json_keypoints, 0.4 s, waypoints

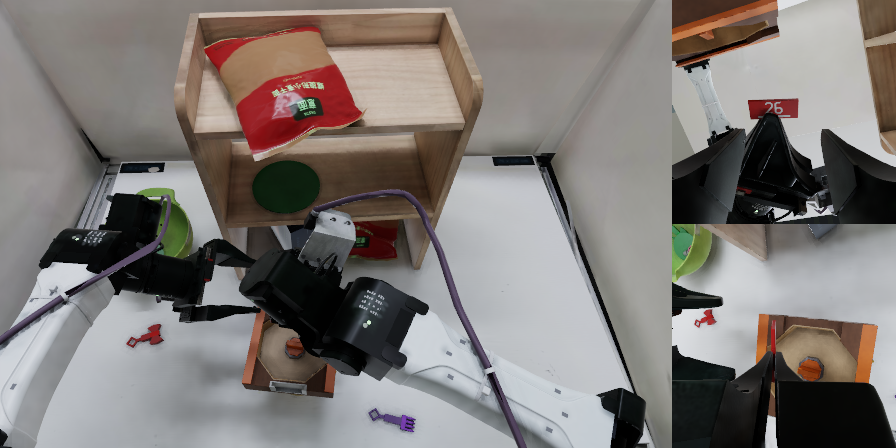R 263 67 259, 71 24 -66, -2 -93 -36, 2. L 276 125 255, 9 -81 -58, 96 -8 26, 62. Camera 0 11 831, 56 -2 -83, -1 -100 2
{"right": {"points": [178.3, 37.9, 338.5, 263.5, 77.1, 262.9, 263.0, 56.8, 255.0]}, "left": {"points": [265.3, 221.8, 324.5, 315.6, 121.5, 265.5, 237.2, 128.0, 244.0]}}

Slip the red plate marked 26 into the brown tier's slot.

{"right": {"points": [148.3, 5.6, 342.5, 208.3, 79.0, 268.3, 219.1, 62.8, 263.6]}, "left": {"points": [249.9, 254.9, 332.3, 346.2, 183.6, 290.6, 285.6, 181.9, 234.8]}}
